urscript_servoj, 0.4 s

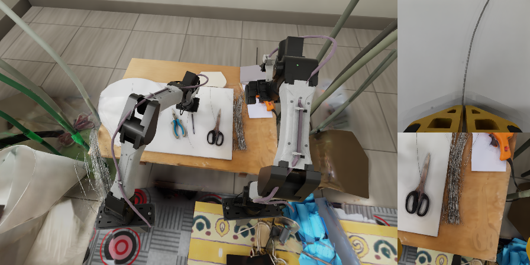R joints -13 77 97 -83 -5 -11, 276 -276 309, 45 -1 -89, -1 -100 0, 94. L joints -30 134 102 -33 -4 -9, 477 -27 19, 40 -14 -91, -33 -94 0, 1. Camera -189 -33 878, 52 -2 -85, -6 -100 -1
servoj([-0.2229, 1.3443, 1.6896, -1.4535, -0.0908, -0.1876]) # right
rq_move(0) # right
servoj([-0.5196, 2.3356, 1.7722, -0.5766, -0.0680, -0.1631]) # left
rq_move(253) # left

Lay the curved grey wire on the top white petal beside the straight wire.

servoj([-0.5216, 2.2732, 1.7624, -0.5709, -0.0714, -0.1841]) # left
rq_move(255) # left
